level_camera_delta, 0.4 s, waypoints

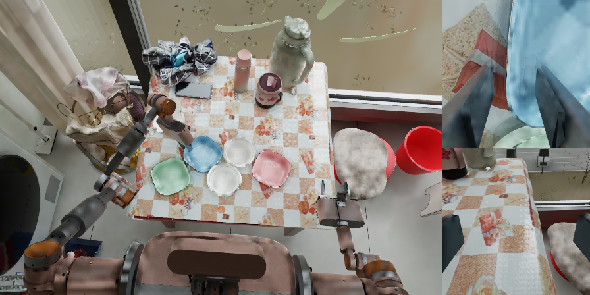R 431 1173 339, 6 34 94, 100 2 -7, 78. L -126 1267 527, 32 92 -22, 75 -39 -54, 29. Camera 1299, 1 92 38, 100 -1 0

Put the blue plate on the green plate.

R494498518489496502462 L498503504500500500471
